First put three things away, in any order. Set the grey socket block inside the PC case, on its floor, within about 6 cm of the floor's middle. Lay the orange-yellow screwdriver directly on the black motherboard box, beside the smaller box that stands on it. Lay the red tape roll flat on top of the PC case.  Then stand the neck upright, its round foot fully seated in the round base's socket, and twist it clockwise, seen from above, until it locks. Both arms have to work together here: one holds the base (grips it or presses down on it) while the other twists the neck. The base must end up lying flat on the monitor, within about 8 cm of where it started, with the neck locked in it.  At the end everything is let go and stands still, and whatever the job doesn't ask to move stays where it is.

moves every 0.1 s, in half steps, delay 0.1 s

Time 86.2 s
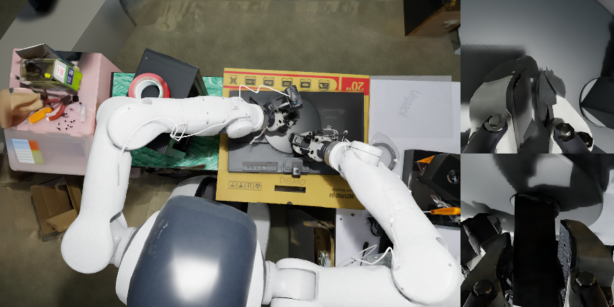C586 R556748275458584535463519409031e589636200 L554752294578563507528475408000e443662278

R498500494499534498490e518508463 L495510498
R498500494499534498490e532520458 L495510498
R496498495500536500490 L493510498
R494500496500534500490 L495508498
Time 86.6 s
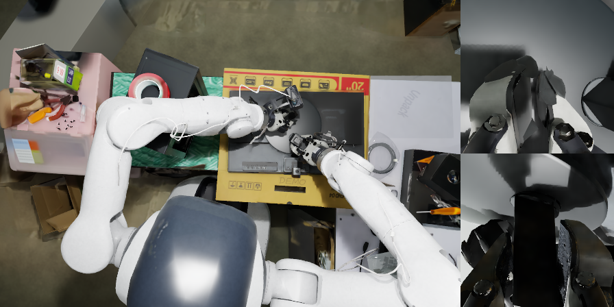C586 R555748274469584544442520421031e593638193 L554752294578563507528475408000e443662278

R492498496501534502490 L495508498
R490498497501536504490e557602453 L495508498
R490500497501536502490e543592471 L495508498
R490500497501536502490 L495508498
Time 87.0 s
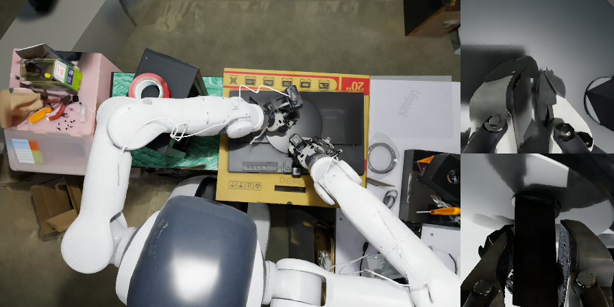C586 R555748273482584551424521438031e604654184 L554752294577563507528475408000e443662278

R490500497499534503490 L495508498
R490500497499534503490e515556512 L495508498
R494500500499520503490 L495508498
R498500501499508503490 L495508498
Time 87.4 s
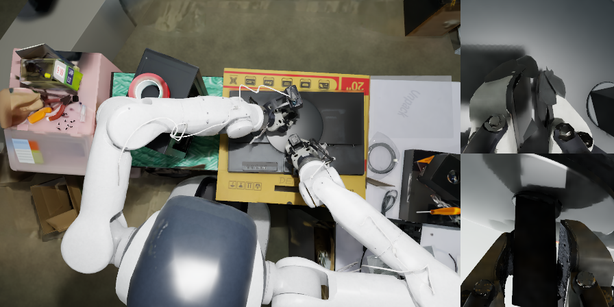C586 R554748273494584553412521457031e608665184 L553752294577563507529475408000e443662278

L494508496
L496508495
L496508495
L494508496
L494508496
L496508495
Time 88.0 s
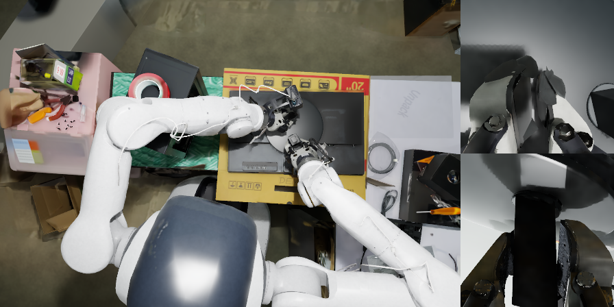C586 R553748273494584553412521458031e608666184 L553752294577563507529475408000e443662278

L496508495
L494508496
L494508496
L496508495
L496508495
R502498499500500500532 L494508496
R502498499500500500532 L494508496
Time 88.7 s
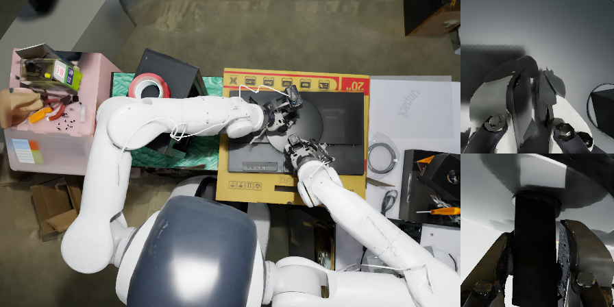C586 R553748273494585553411520459033e608667184 L553752294577563507529475408000e443662278

R500496500502500499526 L496508495
R498496501502498499508e504516494 L496508495
R500464487495500498500e505516479 L483478494
R498432473490500497500 L472448489
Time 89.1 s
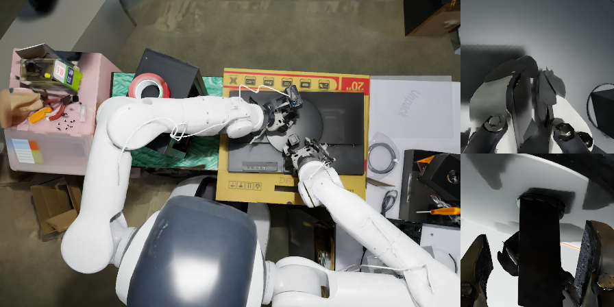C586 R554748273495585553411520459061e608668183 L553752294577563507529475408000e443662278

R497408475493500494500 L472420493
R499406475493502494500 L478406498
R495444487 L489440500
R495480498 L503472501
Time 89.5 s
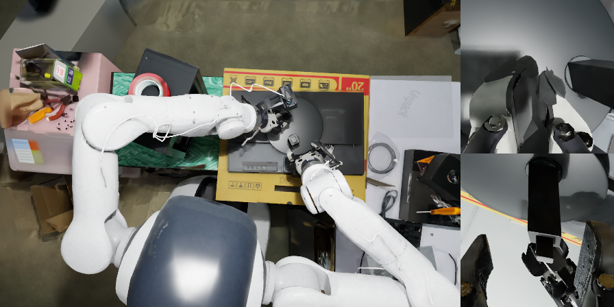C586 R555732266500589545411521460061e610674179 L546741291576565506529475408000e435652277

R496496500 L504490500
L505488502
L505488502
L505488502
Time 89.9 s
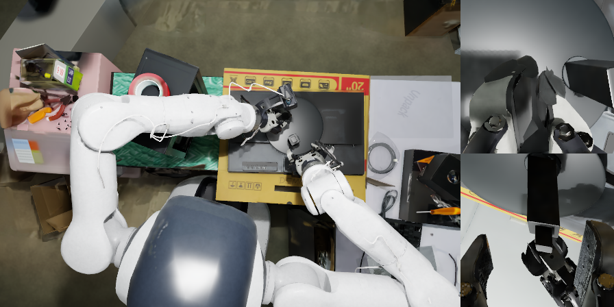C586 R555731266500589545411520460061e610676179 L546740291576565506529475408000e435651277

L505490502
L503494501
L501496502
hold
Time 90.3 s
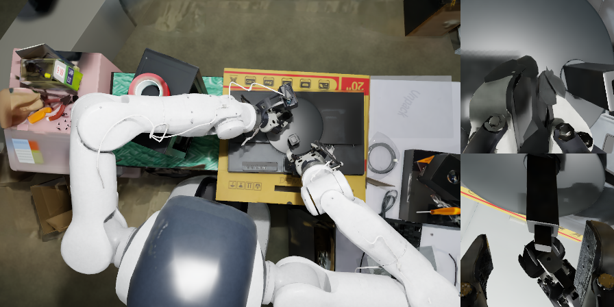C586 R554731266499589545411520459061e610676179 L547739291577564506529475408000e434651277

hold
hold
hold
hold
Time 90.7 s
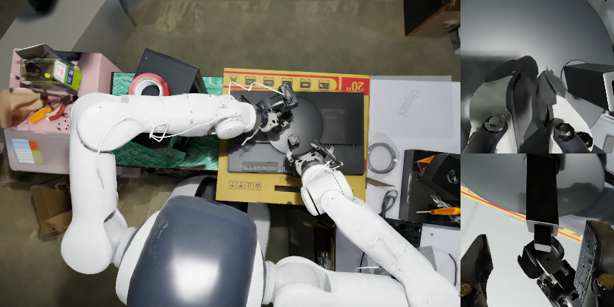C586 R554731266499589545411520459061e610676179 L547738291577564506529475408000e434651277

hold
hold
hold
hold
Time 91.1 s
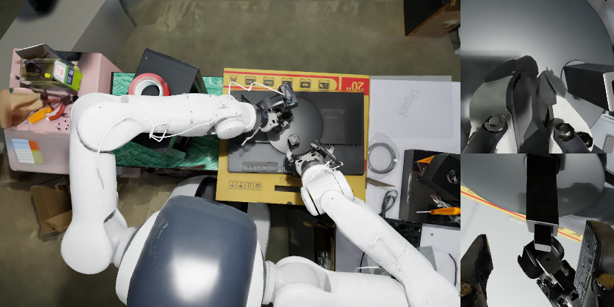C586 R554731266499589546411520459061e610676179 L547738291577564506529475408000e434651277

hold
hold
hold
hold
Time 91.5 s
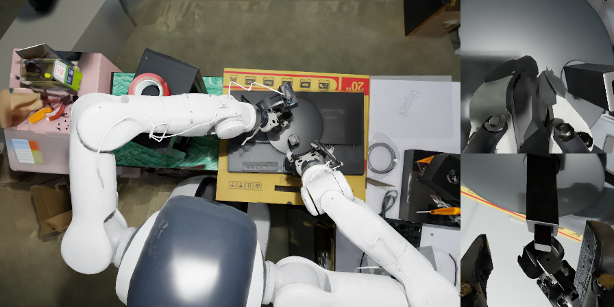C586 R554731266499589546411520459061e610676179 L547738291577564506529475408000e434651277

done
